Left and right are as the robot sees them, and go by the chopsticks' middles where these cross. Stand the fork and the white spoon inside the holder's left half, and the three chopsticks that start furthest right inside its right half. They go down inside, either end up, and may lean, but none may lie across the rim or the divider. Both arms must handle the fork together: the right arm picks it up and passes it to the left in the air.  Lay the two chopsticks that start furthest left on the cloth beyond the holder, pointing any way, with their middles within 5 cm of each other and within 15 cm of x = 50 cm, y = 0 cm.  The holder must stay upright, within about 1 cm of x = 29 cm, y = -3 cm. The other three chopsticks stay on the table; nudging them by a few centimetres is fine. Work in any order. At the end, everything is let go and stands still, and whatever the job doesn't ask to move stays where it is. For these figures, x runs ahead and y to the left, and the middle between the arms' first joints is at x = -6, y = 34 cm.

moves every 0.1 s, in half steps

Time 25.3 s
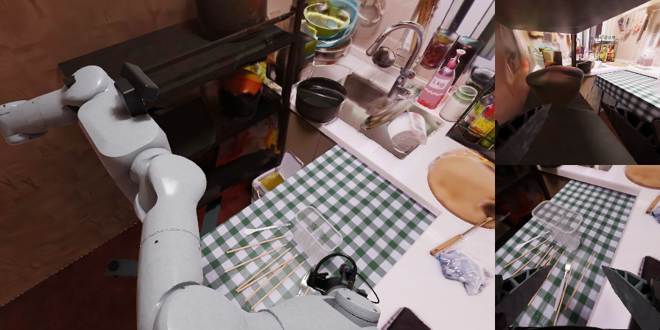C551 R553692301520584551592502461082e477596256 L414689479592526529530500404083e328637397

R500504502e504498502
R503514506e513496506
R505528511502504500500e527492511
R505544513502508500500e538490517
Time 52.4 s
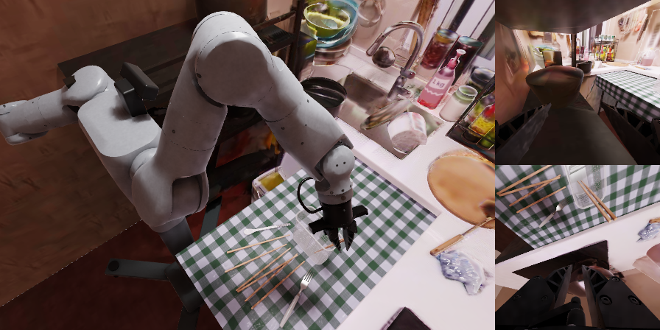C551 R555666310528583451594487531015e489553339 L414689479592526529530500404083e328637397

R494532501509500505500e518506488
R483564504521502510500e537514474
R471594505530504516500e553522458
R459616507540506519500e567534445
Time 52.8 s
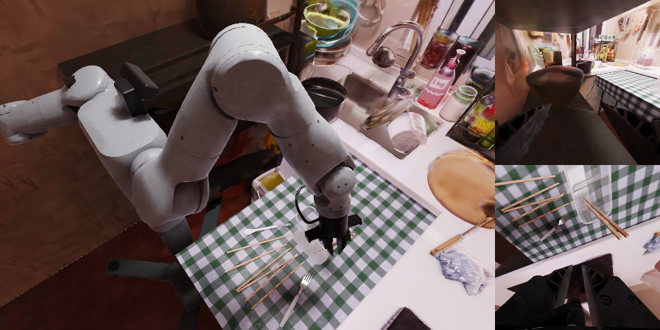C551 R552680313522592467595488529015e496556333 L414689479592526529530500404083e328637397

R446630512548512520500e574546434
R434634514552522518500e577558422
R426632516556530517500e574570414
R420624515557538513500e567582407
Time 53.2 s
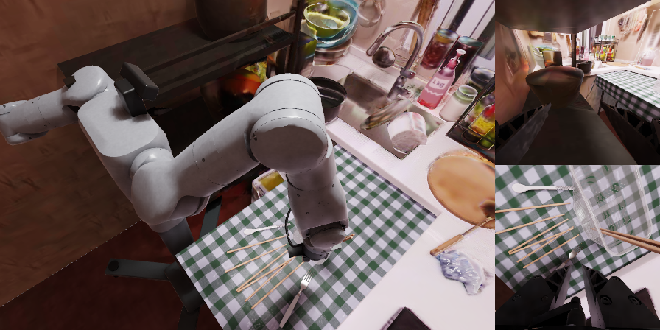C551 R541705318511599504599489509015e510568318 L414689479592526529530500404083e328637397

R419612507553546508500e556590402
R420598499550554506500e542596400
R423584485544562505500e526598400
R427572469536564502500e511596405
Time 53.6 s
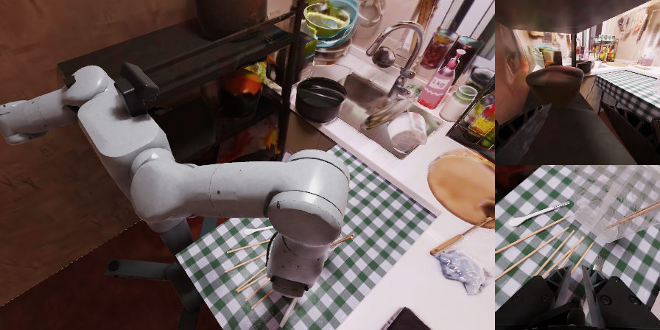C551 R528723318519592534594493468015e517586299 L414689479592526529530500404083e328637397

R429562456528564501500e498592411
R430552446520564502500e487582420
R436542442512558501500e480570431
R444534447508548501500e478558445
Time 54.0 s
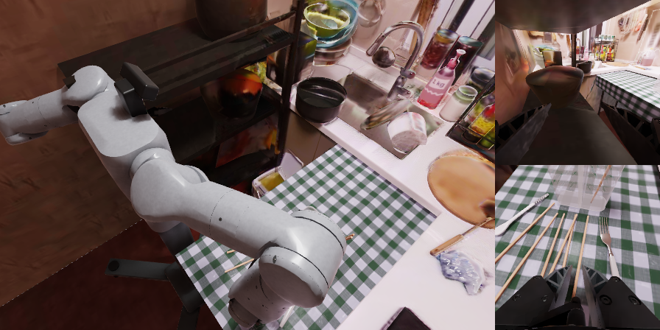C551 R517732308535587535572498431015e515600284 L414689479592526529530500404083e328637397

R455524457504536500500e482542462
R469514470502520502500e489524477
R483506488500508502500e495510491
R496502498
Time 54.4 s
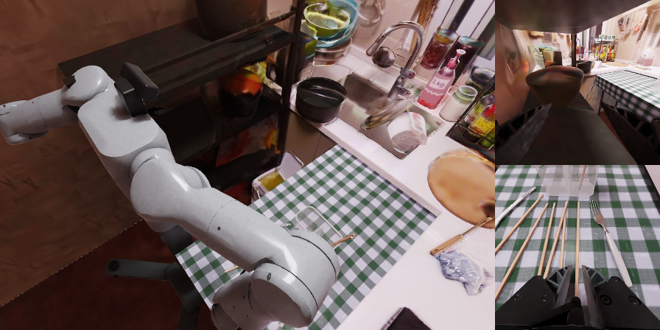C551 R512735302539587530562499422015e513605279 L414689479592526529530500404083e328637397

hold
hold
hold
R500512500
R498524500
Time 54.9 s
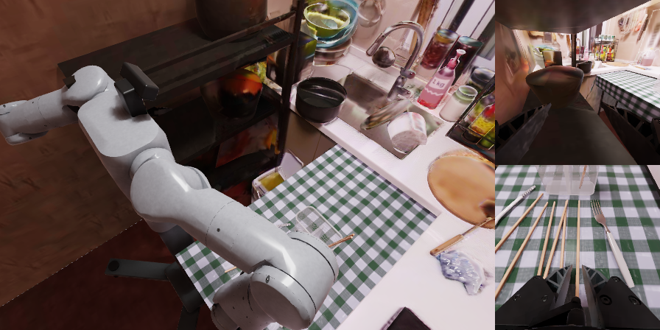C551 R512736303539587531563499422015e512606278 L414689479592526529530500404083e328637397

R498530498
R500524498
R500512498502500500484
R500504500502500500484
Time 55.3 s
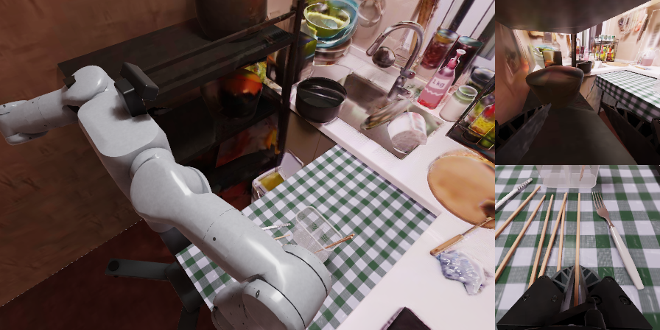C551 R512740303539587531563500422005e510610275 L414689479592526529530500404083e328637397

hold
hold
hold
R500482500
R500464500
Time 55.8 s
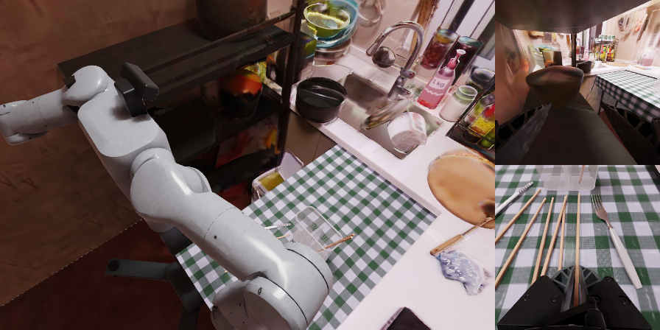C551 R512738303539586531562500421005e511608277 L414689479592526529530500404083e328637397

R500442498
R502428498
R502454498e509454527
R504484498e496480502
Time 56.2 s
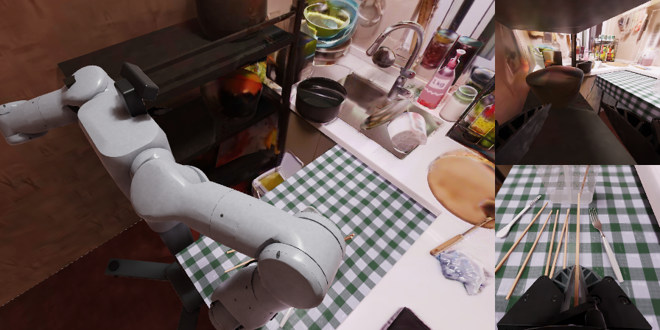C551 R512728302539587531563500422005e515599284 L414689479592526529530500404083e328637397

R506496503
hold
hold
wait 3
R501462492487490505496
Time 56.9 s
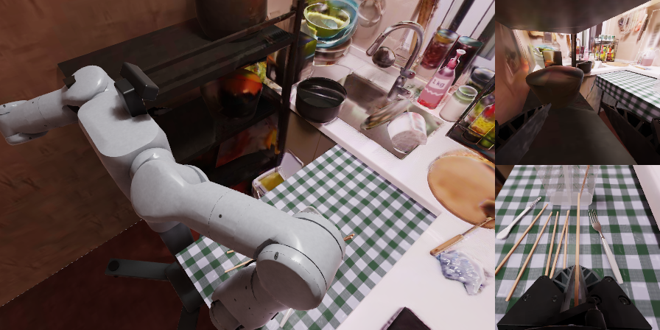C551 R512726302538588530563500422005e515596286 L414689479592526529530500404083e328637397

R504424484475480507496
R516398480469474506496
R519388476469474508496e468362621
R529382479469472506496e439364624
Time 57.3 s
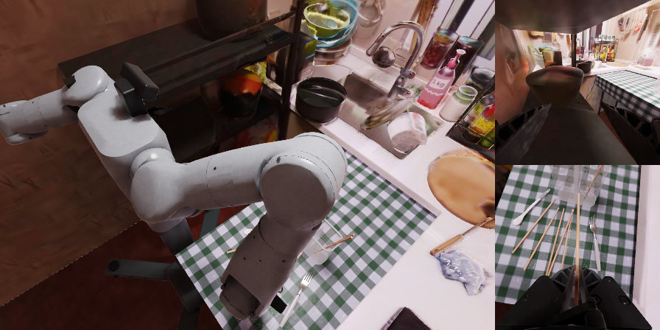C551 R512707298525595517575492435005e513574309 L414689479592526529530500404083e328637397

R540380483470474503496
R546382489467474504496
R549384494467474504496
R566392508469472504496
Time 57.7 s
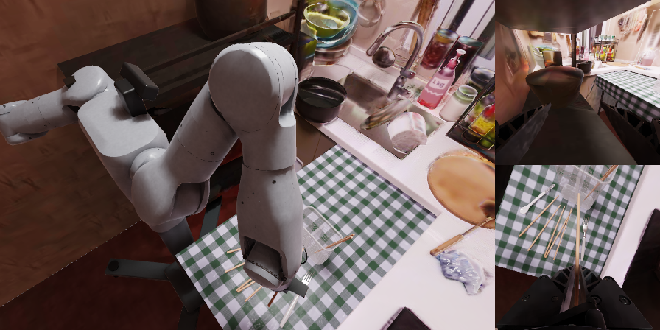C551 R518685296517599500586486451005e496556334 L414689479592526529530500404083e328637397

R576398519469472504496
R589412532469470504496
R596426543469472504496
R591438547469472506496
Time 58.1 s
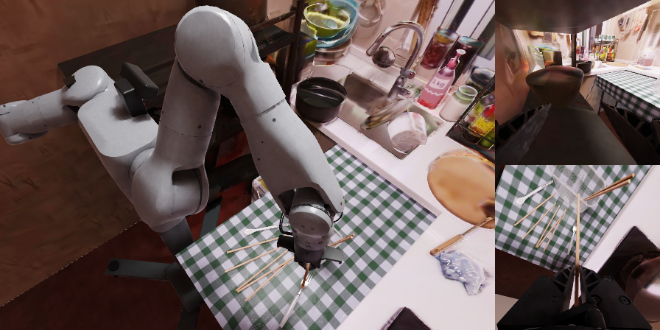C551 R534669302512598482594483471005e483554351 L414689479592526529530500404083e328637397

R583446546469472506496
R574454543469472508496
R566458540469472508496e497516528
R549472530475478507496e501508510
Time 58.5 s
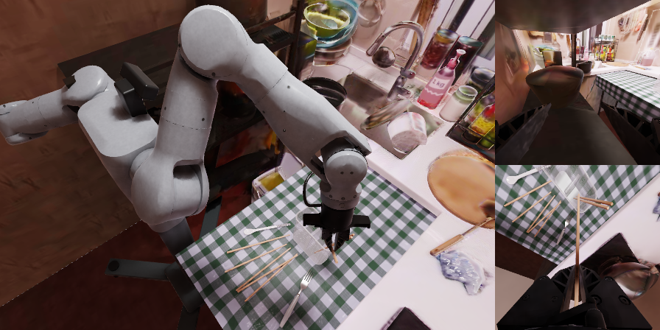C551 R547659309511592463598485492005e481559360 L414689479592526529530500404083e328637397

R533484524483482506496
R524488517483484506496
R517492514485488504496
R517502514481484506496e508506503
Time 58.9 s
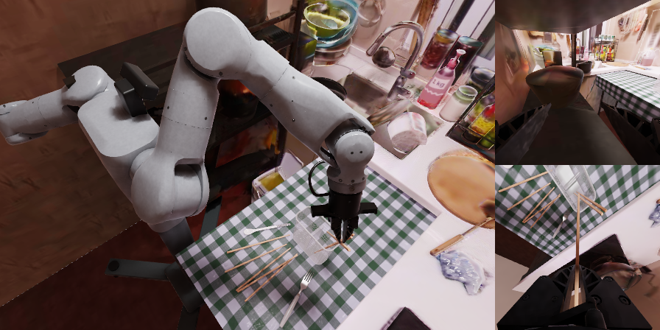C551 R552657312512587453599489503005e481561363 L414689479592526529530500404083e328637397

R521512512473478509496e515512506
R519520524481480508496
R515522524485486506496
R513518524485488504496
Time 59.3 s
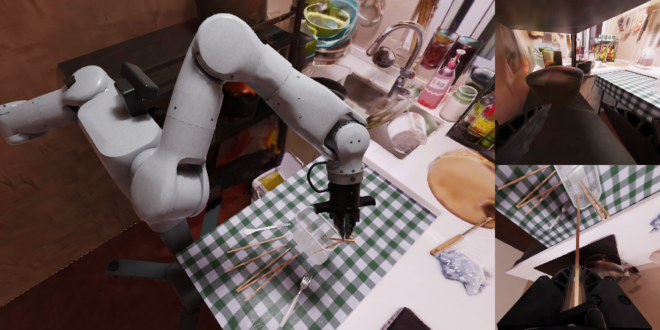C551 R555660315514581442599494516005e484564365 L414689479592526529530500404083e328637397

R511518523485488506496e516508500
R508514519489490505496e518498488
R507520523493492505496
R510518521489490505496
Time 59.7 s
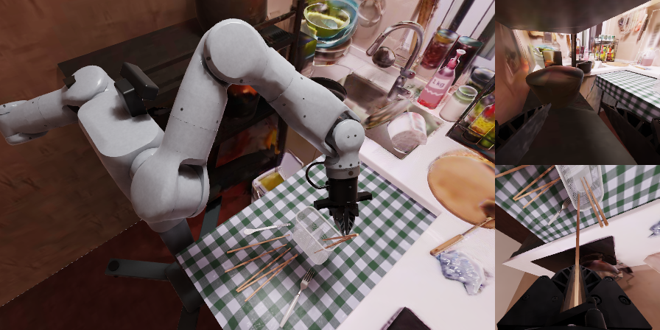C551 R557662319515576437597499522005e486566366 L414689479592526529530500404083e328637397

R509520523487488505496e515514506
R509520523487488505496e518512500
R507522525491490505496
R505522523491490505496
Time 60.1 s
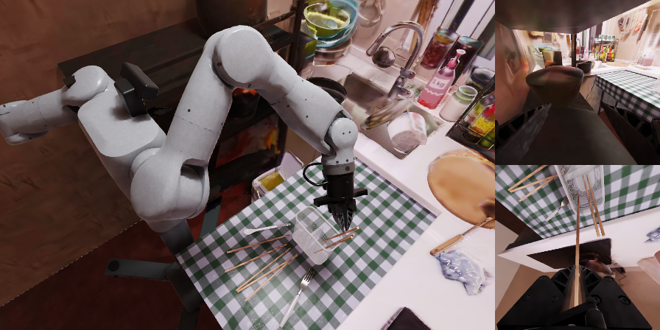C551 R559666323518571432596504529005e489569367 L414689479592526529530500404083e328637397

R507520523489490505496
R507522523487490505496e520518504
R507522525487488505496e522518499
R505526525491490507496
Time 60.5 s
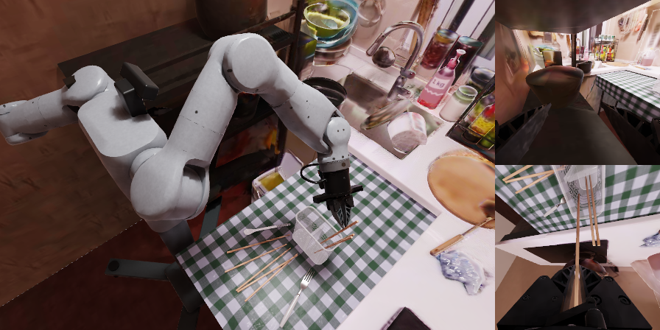C551 R560669327521565427593510535005e492573369 L414689479592526529530500404083e328637397

R504516517493494505496
R501520508
R500528504e519506488
R497534506e524506487
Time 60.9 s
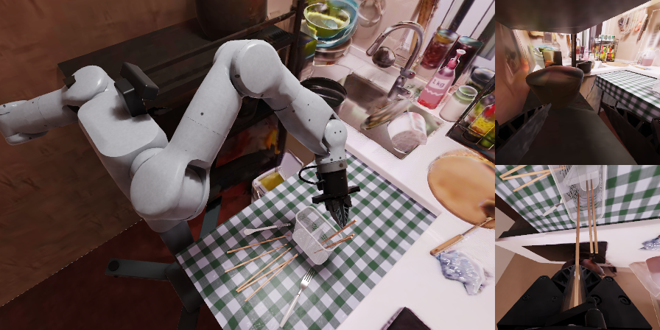C551 R560673329521563426592512536005e494576370 L414689479592526529530500404083e328637397

R495536506
R498534504
R498526504
R498526504
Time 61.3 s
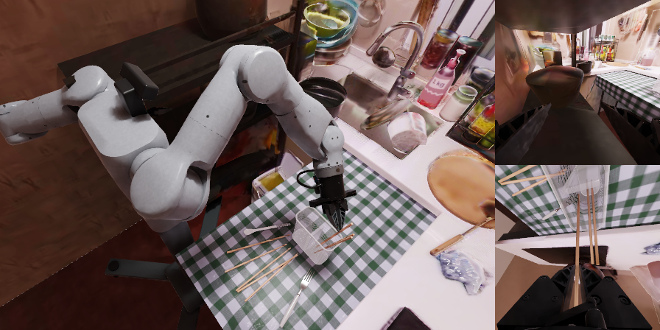C551 R560678329521564426592512536005e497578369 L414689479592526529530500404083e328637397

R500530504e519512492
R498534504e521514492
R496536504
R496534504
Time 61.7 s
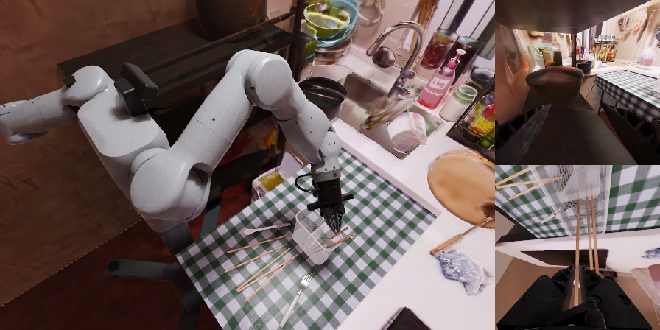C551 R559684329521564426592512536005e500581369 L414689479592526529530500404083e328637397

R498526504
R500526504
R500530504
R496534504
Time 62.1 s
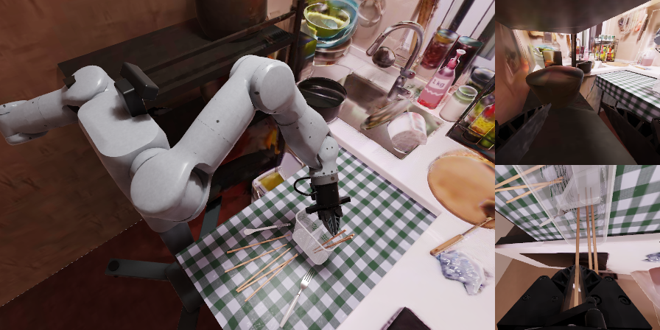C551 R559689330521564426592512536005e502585369 L414689479592526529530500404083e328637397

R496534504
R498534504
R498528504
R498516504500500500514
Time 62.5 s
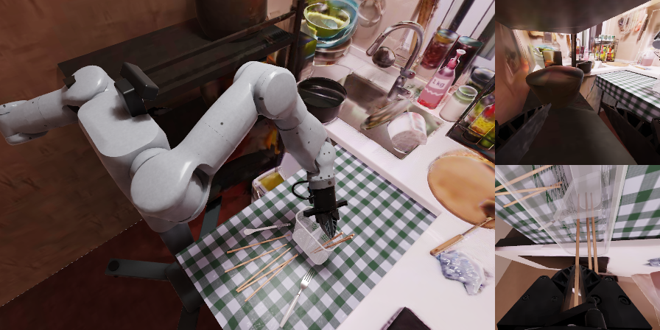C551 R558694330521563426592512536006e504588370 L414689479592526529530500404083e328637397

R500506504500500500512
R502502502502498500508
hold
hold
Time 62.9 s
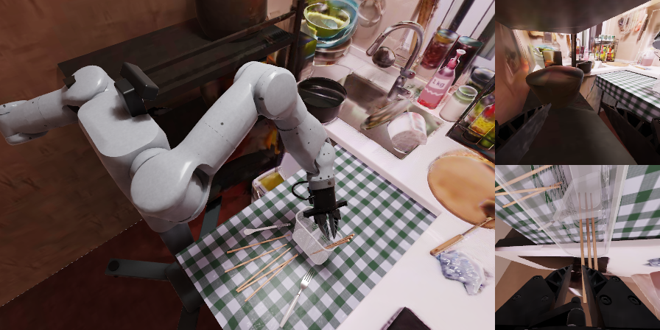C551 R559695330521564426592511537015e503588370 L414689479592526529530500404083e328637397

R500502504
R495488522
R489470539
R495450511505486507500
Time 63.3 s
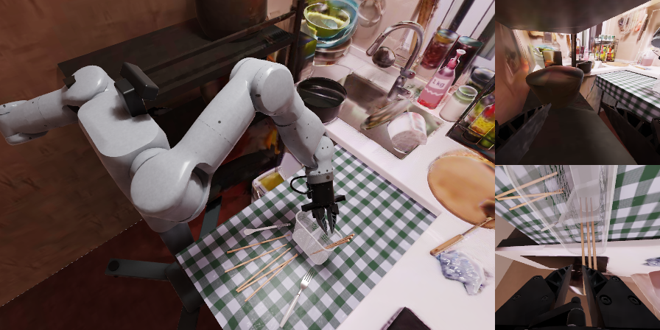C551 R557691334522565427591513539015e501584369 L414689479592526529530500404083e328637397

R503438474510472515500
R481432437512470518540
R461432423512470516540
R436434426512472518536
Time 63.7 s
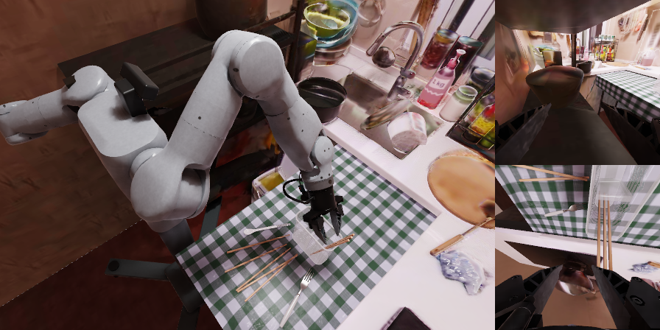C551 R552679322529573439577521561054e492566360 L414689479592526529530500404082e328637397

R425434437512472518517
R417434452514470518506
R414432462514470518500
R450456480507486507500
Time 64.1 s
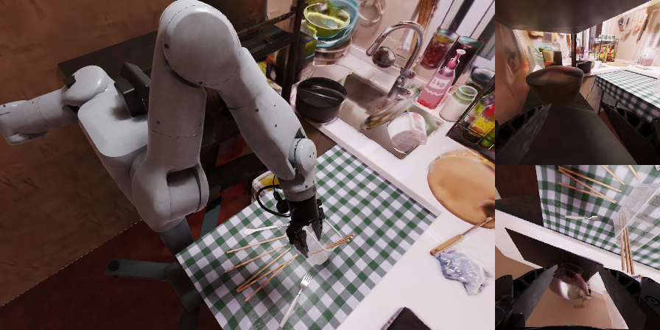C551 R536667313530582451559524577065e475550348 L414689479592526529530500404082e328637397

R489482495
Re501496490
Re503498490
hold
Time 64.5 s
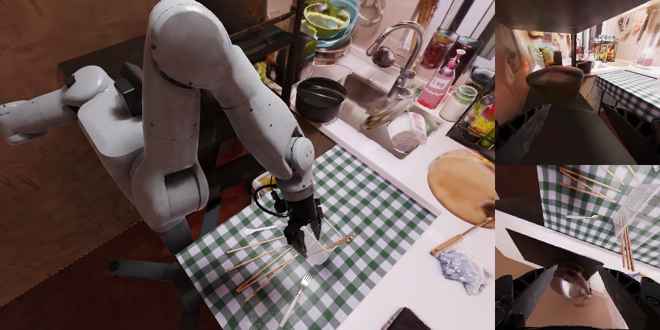C551 R536665312530582451560523577065e473549346 L414689479592526529530500404082e328637397

hold
hold
R502508504500494502500e510502499
R507532509497484508500e534510504
R510568519494470515500e569526512
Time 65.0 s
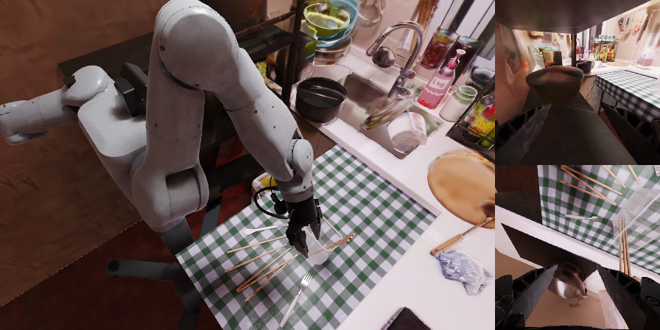C551 R537669314532582453551527582065e477551346 L414689479592526529530500404082e328637397

R504604531495456524500e597544517
R487638541498448532500e617564518
R462664548504446537500e627586515
R431678554513446542500e626604509
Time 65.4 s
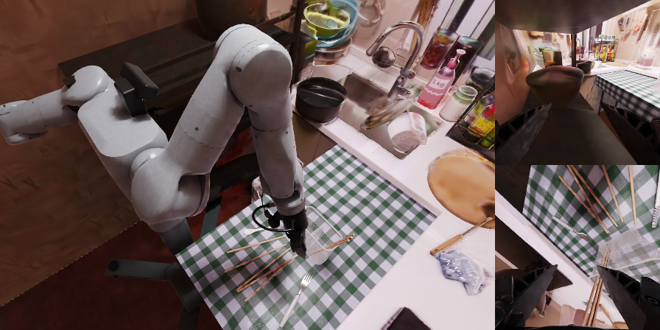C551 R535697324531589467509531594065e499564349 L414689479592526529530500404082e328637397

R399676553521450545500e615616501
R378662548525456545500e600620491
R368638541525466543500e580618485
R376608532526476537500e561604481
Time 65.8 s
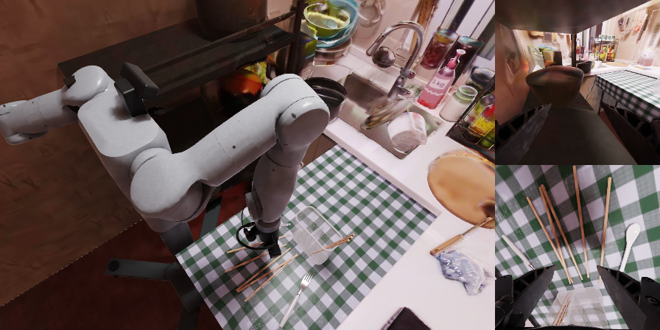C551 R513727336510599492472510595065e517585347 L414689479592526529530500404082e328637397

R399574521521484529500e541582481
R435542509512492518500e524550487
R471518503505498507500e509522493
R492504499
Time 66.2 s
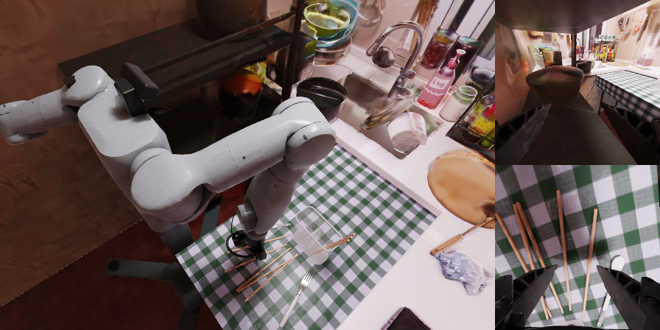C551 R502735338500600501466500594065e522595345 L414689479592526529530500404082e328637397

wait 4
R500504500
R500506500
R500508500
R500508502
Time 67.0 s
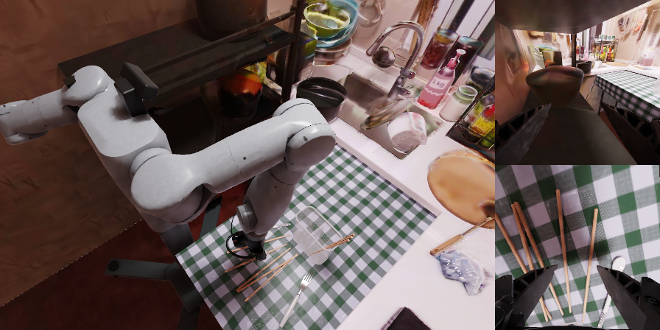C551 R502736338500600501466499594065e522596345 L414689479592526529530500404082e328637397

R500508502
R500508500
R498508500
R498508500
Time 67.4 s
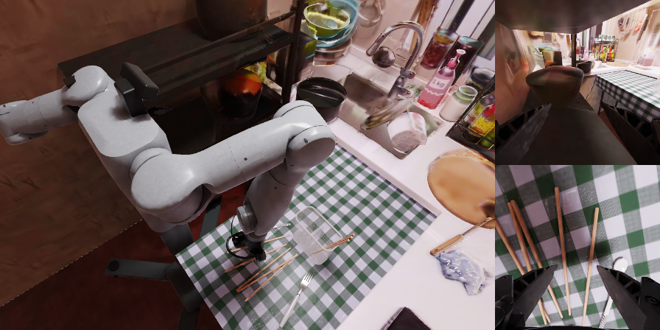C551 R501737338500600501466499594065e522598345 L414689479592526529530500404082e328637397

R500508500
R500510502
R500510502
R498508500
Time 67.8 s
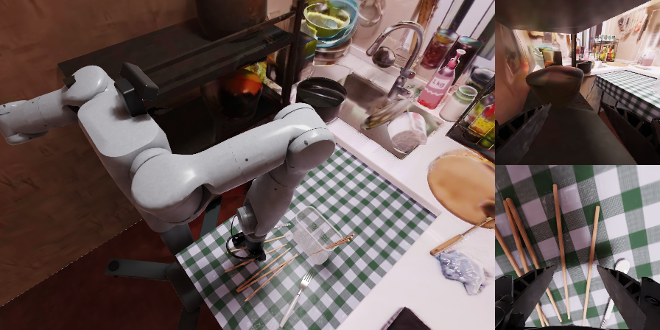C551 R501739338500600501466499594065e523599345 L414689479592526529530500404082e328637397

R498506500
R500506500
R500506500
R500504500e505504489
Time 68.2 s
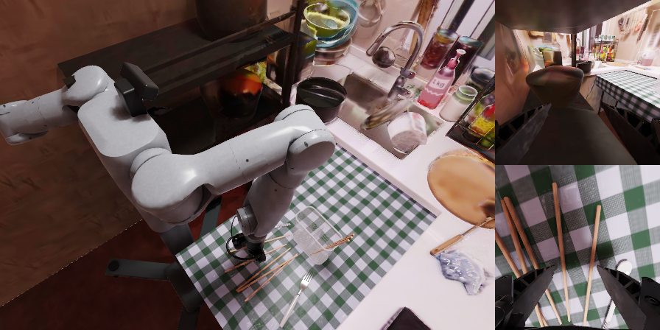C551 R501740338500600501466499594065e523600345 L414689479592526529530500404082e328637397

R500504502e505504489
R500506500
R500506500
R500504500
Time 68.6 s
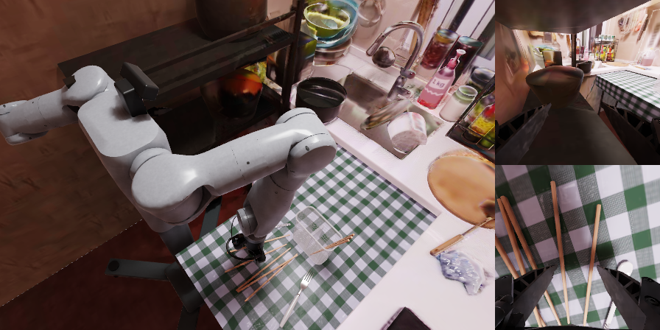C551 R501740338500600501466499594065e524601344 L414689479592526529530500404082e328637397

R500504500
R500504498
R500506500
R500500500
hold
R500498500
hold
R500500500500500500460
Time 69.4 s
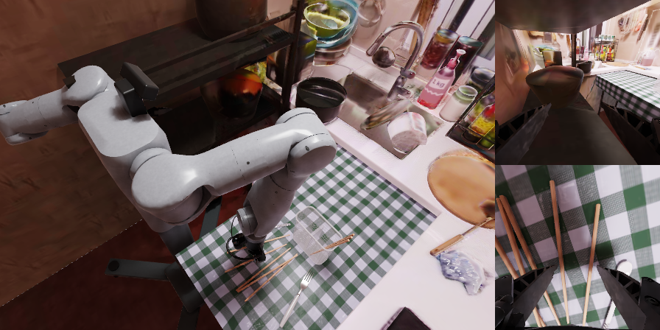C551 R501740338500600501466499594058e524601344 L414689479592526529530500404082e328637397

R500500498500500500460
R500500498500500500460
R500500498500500500468
R500500498500500500481
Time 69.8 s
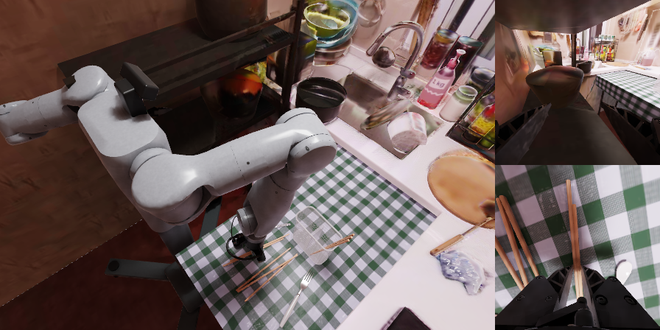C551 R501740338500600501466499594011e524601344 L414689479592526529530500404082e328637397

R500500498500500500490
R500500500500500500490
R500500500500500500490
R496482500
R492464497
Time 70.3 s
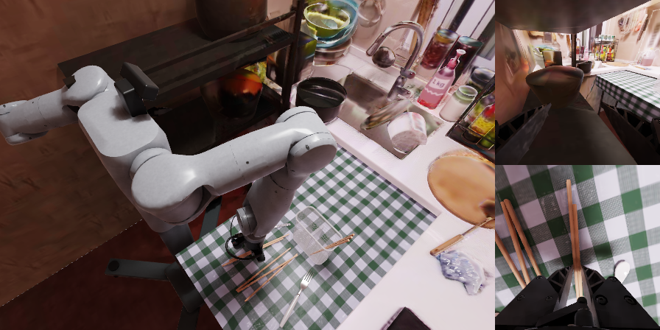C551 R500738338500600501466499594011e523598344 L414689479592526529530500404082e328637397

R505444525500490500490
R522430553498480500490
R541428579500484496490
R550432590502494496490
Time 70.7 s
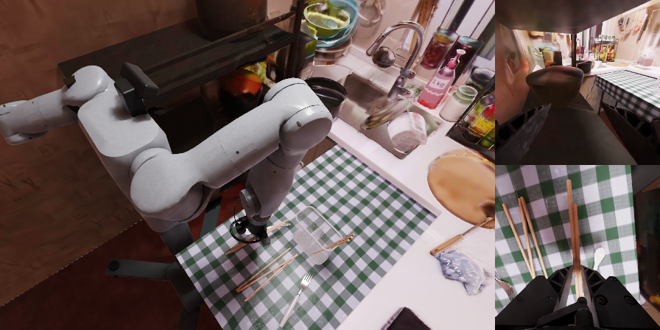C551 R504725347498600500458500591011e517584346 L414689479592526529530500404082e328637397

R551436595
R553436597
R551434595
R551434595
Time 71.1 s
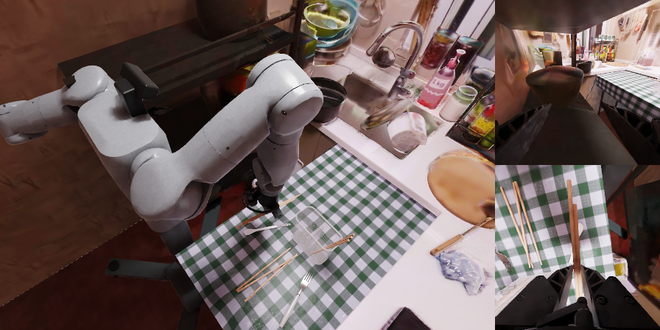C551 R513712365498600500458499591011e510573346 L414689479592526529530500404082e328637397

R551436595
R549436594
R550436592
R548436592
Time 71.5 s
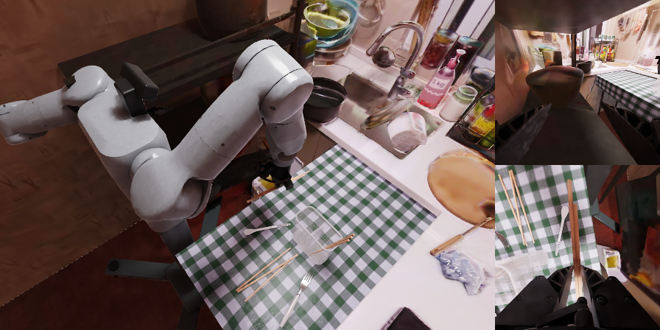C551 R522700383499600500458499591011e505568348 L414689479592526529530500404082e328637397

R530462558
R512486521
hold
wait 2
R518514504500502496490e505510507
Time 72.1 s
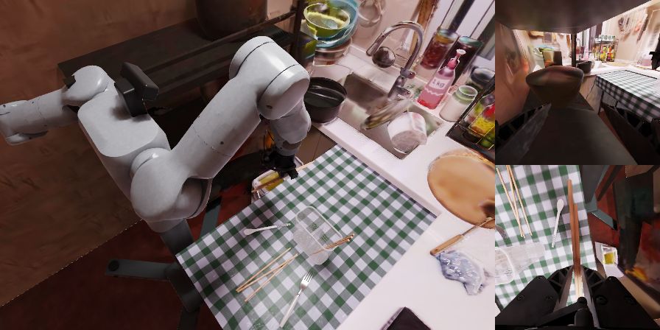C551 R526697388500600501458499591011e505569350 L414689479592526529530500404082e328637397

R567552510508508485490e524540521
R624596508513512471490e542578535
R650624493512508465490e551606542
R645628483512500463490e546618540
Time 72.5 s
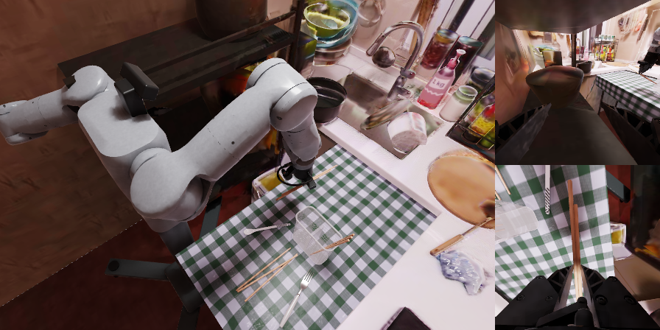C551 R552714391523596512462498593011e511583355 L414689479592526529530500404082e328637397

R618612475508494469490e535608528
R567576476502494480490e520576516
R523534489501498492490e507534507
R502510496
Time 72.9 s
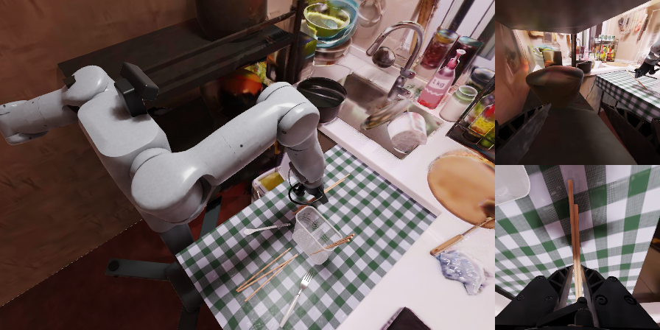C551 R565726387535593515460500592011e516596359 L414689479592526529530500404082e328637397

hold
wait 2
R500512500
R500524500
R496532500
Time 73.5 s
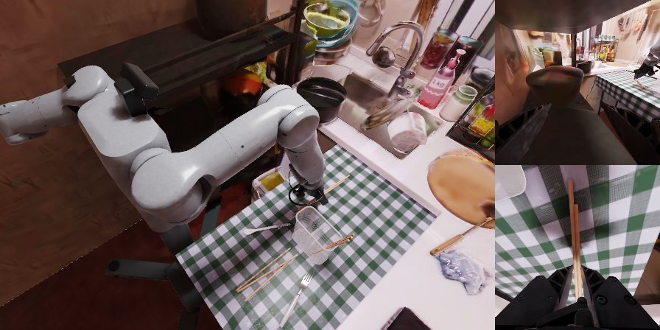C551 R565729387535592515460500592011e516598359 L414689479592526529530500404082e328637397

R496532502
R494526501
R494526501
R496528504
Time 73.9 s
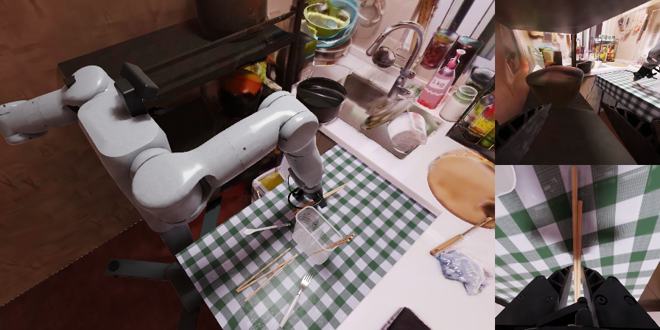C551 R565734387535592515460500592011e517603360 L414689479592526529530500404082e328637397

R494532503
R494534503
R494526501
R494514501500500502514
